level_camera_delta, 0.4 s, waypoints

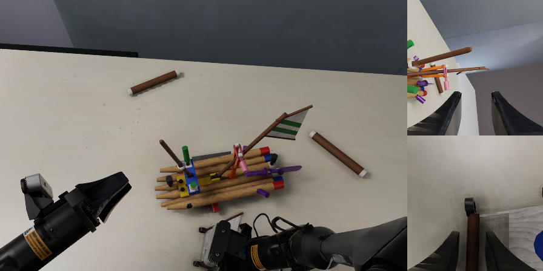R 23 712 140, -62 78 5, 31 19 93, 23. L -139 479 221, 73 4 68, 15 -98 -11, 26. Camera 734, 0 83 55, 100 0 0

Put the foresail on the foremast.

R493506501501499501499 L500500500500500500501
